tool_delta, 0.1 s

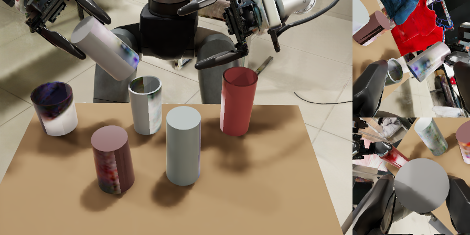R -129 277 504, 78 50 -38, -62 56 -54, 50. L 29 275 499, -90 16 -42, -34 -84 42, 73. Camera 374, 0 66 76, 100 1 0

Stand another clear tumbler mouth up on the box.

R514490511509510519459 L507499493497503487502
